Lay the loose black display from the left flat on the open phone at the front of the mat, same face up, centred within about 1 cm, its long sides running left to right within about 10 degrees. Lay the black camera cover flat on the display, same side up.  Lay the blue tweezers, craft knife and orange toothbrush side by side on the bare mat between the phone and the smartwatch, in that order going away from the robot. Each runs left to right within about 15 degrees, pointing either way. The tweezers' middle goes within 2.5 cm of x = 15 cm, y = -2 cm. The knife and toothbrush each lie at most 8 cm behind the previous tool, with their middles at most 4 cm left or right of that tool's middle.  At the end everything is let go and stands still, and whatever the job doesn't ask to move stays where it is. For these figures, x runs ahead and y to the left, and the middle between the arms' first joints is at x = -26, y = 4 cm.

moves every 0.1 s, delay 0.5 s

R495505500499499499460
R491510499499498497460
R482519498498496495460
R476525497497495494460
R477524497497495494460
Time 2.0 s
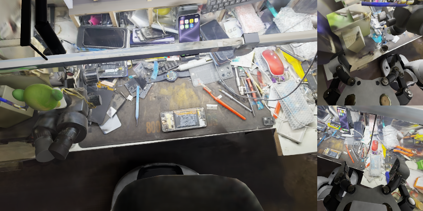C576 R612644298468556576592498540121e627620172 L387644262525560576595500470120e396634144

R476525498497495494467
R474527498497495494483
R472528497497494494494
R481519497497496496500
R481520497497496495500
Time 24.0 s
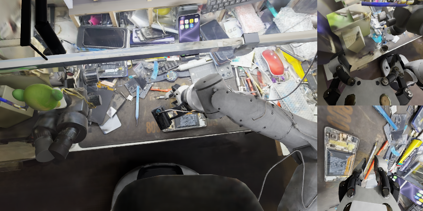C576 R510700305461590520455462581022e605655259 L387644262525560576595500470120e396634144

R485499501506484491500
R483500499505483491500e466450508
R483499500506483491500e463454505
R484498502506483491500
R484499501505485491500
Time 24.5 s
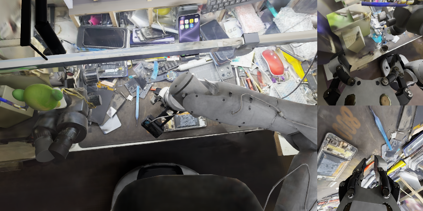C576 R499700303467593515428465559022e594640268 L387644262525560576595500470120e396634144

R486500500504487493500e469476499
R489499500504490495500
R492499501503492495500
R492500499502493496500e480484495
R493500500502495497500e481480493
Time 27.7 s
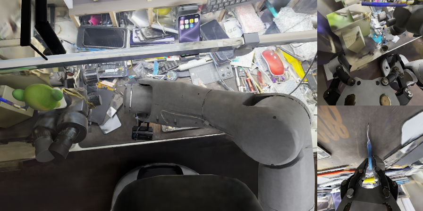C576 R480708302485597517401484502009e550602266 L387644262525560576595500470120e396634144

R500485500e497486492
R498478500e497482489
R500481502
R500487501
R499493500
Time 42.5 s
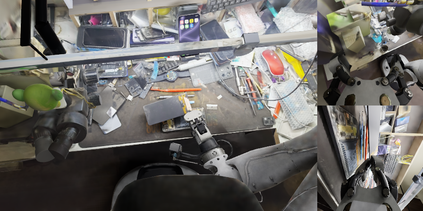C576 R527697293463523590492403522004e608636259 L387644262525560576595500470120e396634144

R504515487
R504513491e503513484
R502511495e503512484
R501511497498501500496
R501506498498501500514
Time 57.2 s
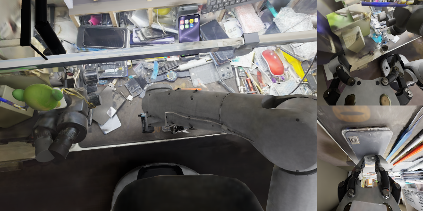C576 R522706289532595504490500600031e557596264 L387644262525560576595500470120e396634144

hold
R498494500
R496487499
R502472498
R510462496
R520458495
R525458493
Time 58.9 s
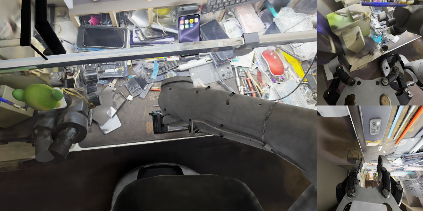C576 R532684286532595504490499600043e568581251 L387644262525560576595500470120e396634144

hold
hold
hold
hold
hold
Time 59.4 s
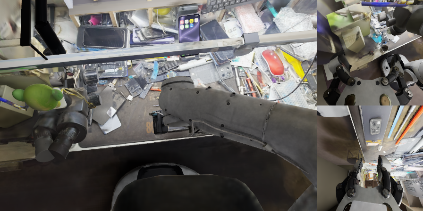C576 R532684285532595504490500600043e568581251 L387644262525560576595500470120e396634144

hold
hold
hold
hold
hold
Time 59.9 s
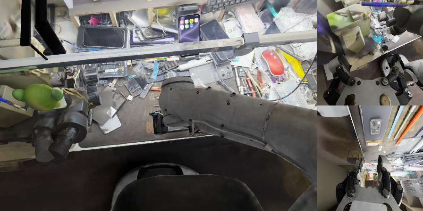C576 R532684285532595504490500600043e568581251 L387644262525560576595500470120e396634144

done
